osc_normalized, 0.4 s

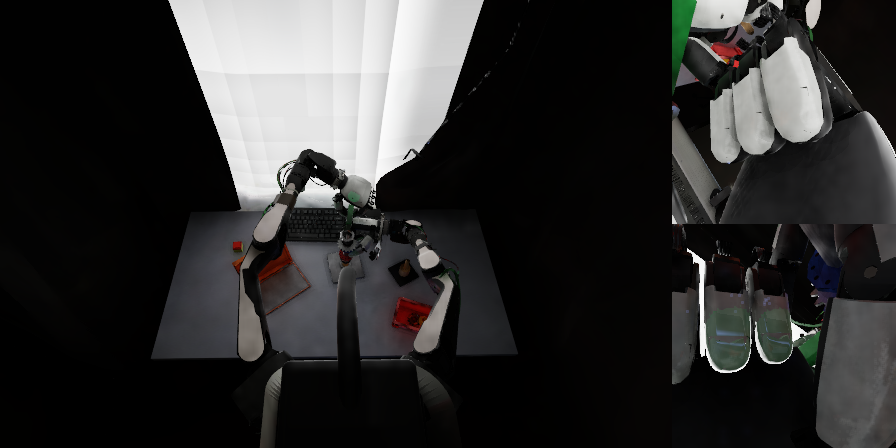R 415 -8 129, -77 61 20, -62 -79 0, 21, tips 37 93 75, 40 49 82, 18 74 8, 34 71 -5, 48 69 -18. L 501 -18 225, -42 9 -90, -13 -99 -4, 17, tips 30 -91 87, 32 -50 93, 16 -73 20, 28 -76 2, 48 -71 -4. Camera -169 15 1170, 55 1 -83, 2 -100 0

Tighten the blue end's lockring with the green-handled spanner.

[0.000, 0.000, 0.000, 0.000, 0.000, 0.000, 0.91, 0.000, 0.000, 0.000, 0.000, 0.000, 0.000, 0.000, 0.000, 0.000, 0.000, 0.000, 0.000, 0.000, 0.000, 0.000, 0.001, 0.006, -0.026, 0.000, 0.000, 0.000, 1.00, 0.000, 0.000, 0.000, 0.000, 0.000, 0.000, 0.000, 0.000, 0.000, 0.000, 0.000, 0.000, 0.000, 0.000, 0.000]
